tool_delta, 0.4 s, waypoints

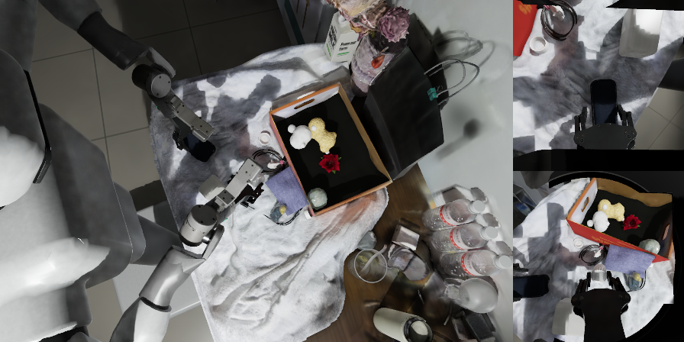R -10 883 245, 46 68 58, 77 2 -64, 39. L -189 929 390, 24 95 -19, -60 -1 -80, 72. Camera 969, 0 96 30, 100 0 0

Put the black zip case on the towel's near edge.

R498511475504490493461 L503500475500500500501
